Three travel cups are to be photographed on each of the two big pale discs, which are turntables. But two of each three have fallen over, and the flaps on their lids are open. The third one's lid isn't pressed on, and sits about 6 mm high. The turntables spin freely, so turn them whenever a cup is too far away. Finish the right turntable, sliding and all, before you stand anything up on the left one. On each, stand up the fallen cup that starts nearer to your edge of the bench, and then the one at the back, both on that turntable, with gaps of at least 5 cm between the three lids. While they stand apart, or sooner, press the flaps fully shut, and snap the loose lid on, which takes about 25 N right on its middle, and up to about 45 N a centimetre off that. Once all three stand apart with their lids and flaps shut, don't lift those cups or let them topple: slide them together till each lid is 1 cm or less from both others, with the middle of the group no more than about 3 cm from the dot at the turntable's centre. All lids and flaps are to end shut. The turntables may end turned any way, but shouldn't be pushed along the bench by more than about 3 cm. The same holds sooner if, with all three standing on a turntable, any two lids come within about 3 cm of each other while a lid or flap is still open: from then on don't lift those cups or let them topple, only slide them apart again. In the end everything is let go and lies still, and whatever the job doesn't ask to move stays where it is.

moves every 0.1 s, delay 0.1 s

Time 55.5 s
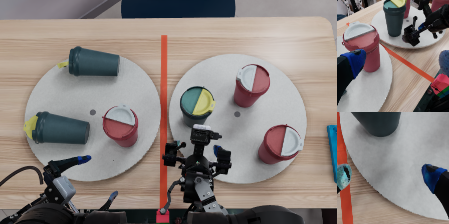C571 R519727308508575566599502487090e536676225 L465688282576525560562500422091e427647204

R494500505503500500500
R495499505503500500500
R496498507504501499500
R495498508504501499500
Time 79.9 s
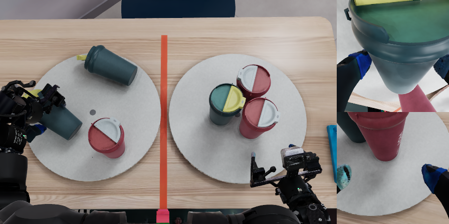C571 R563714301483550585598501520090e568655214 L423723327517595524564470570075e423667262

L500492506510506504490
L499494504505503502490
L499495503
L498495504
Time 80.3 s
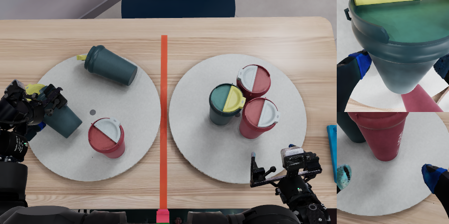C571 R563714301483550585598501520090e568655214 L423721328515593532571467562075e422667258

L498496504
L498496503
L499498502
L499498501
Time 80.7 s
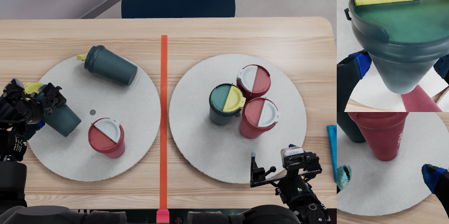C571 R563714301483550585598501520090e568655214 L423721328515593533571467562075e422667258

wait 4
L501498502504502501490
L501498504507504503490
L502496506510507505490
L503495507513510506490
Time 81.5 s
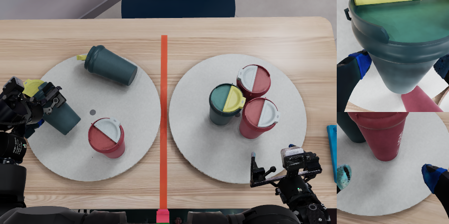C571 R563714302483550585598501520090e568655214 L423719330515591539575464556075e422667257

L503494508515511507490
L502495507515510508490
L503496506514510508490
L504496506514510507490
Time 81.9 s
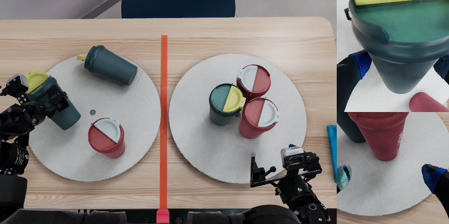C571 R563714302483550585598501520090e568655214 L424717334514582555585462536075e422668252

L504497506515510507490
L504497505515509507490
L504498503515509507490
L505498502515510507490
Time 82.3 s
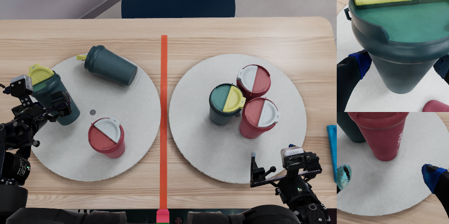C571 R563714302483550585598501520090e568655214 L425715336515570570593466514075e422669247

L506499500515510507490
L506501499514510507490
L507503497514510506490
L506503497514509506490
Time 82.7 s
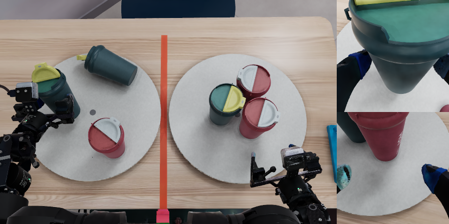C571 R563714302483550585598501520090e568655214 L427713337520554582597475493075e422668244

L506504495513509507490
L507504495514510507490
L508506494514510506490
L508507493514510506490
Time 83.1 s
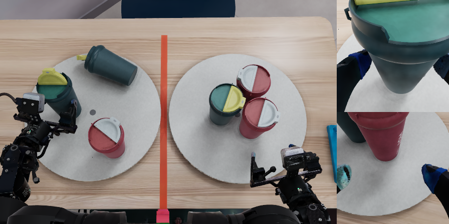C571 R563714302483550585598501520090e568655214 L430713336528539588596490474075e422669243

L506507495511507504490
L503507497507504502490
L503507498506504502490
L503504499504502501490
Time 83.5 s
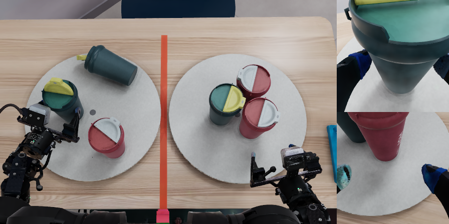C571 R563714302483550585598501520090e568655214 L431716334535528589593500463075e423670245

L502505500
L502505501
L502506500
L502503500
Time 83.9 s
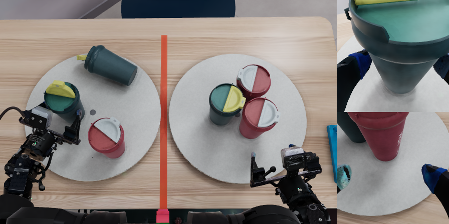C571 R563714302483550585598501520090e568655214 L432718334536527589593501462075e424670246

hold
hold
hold
hold
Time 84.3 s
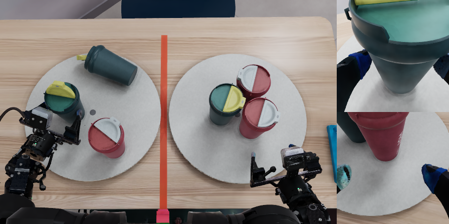C571 R563714302483550585598501520090e568655214 L432719334536527590593501463075e424671247

hold
hold
hold
hold
L500499501500500500517
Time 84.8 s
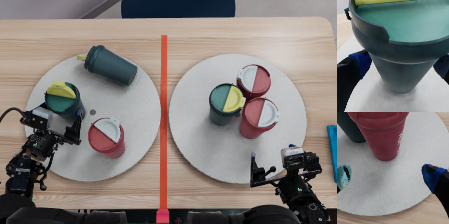C571 R563714302483550585598501520090e568655214 L432719334536526590593501463075e424671247

L500499500500500500517
L500500500500500500512
L499502499
L495498489497500501500
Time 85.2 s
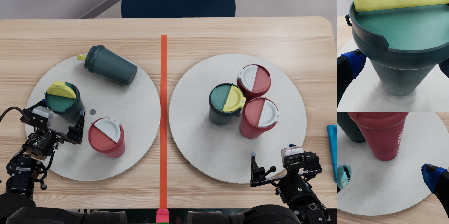C571 R563714302483550585598501520090e568655214 L432718334536525590593501462090e424670246

L492493479496501501500
L487480469494501502500
L484469465493501502500
L490455478494502502460e468454473
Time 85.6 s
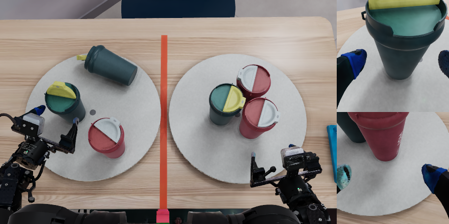C571 R563714302483550585598501520090e568655214 L428712326536531588593499463090e418664238

L495449491493503502460e470450486
L505446508493504502460
L509450517493504503460
L511462521489502504460
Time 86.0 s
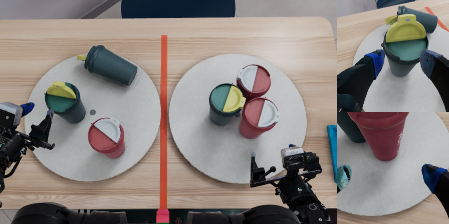C571 R563714302483550585598501520090e568655214 L426692324536540584592497462037e408647233

L508474523486499506472
L507489518484498506490
L506499513484497507500
L503504505490498505500e500504513
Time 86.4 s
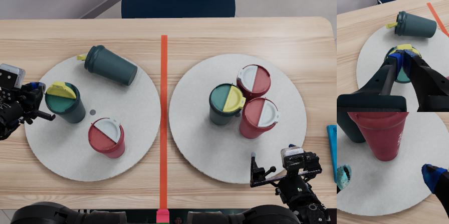C571 R563714302483550585598501520090e568655214 L428684333530559575594496465000e403638242

L503502503490498504500e503515509
L502506502485496505500
L503503501484496506500
L503502499484495505500
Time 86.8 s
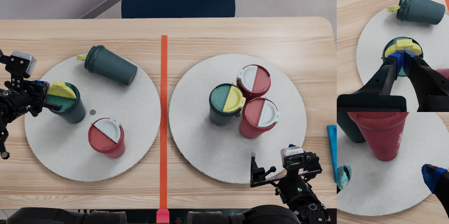C571 R563714302483550585598501520090e568655214 L430686333522575562595496470000e404642249

L502501497483494505500
L502501495483495506500
L502501496487496505500
L501501497491497503500
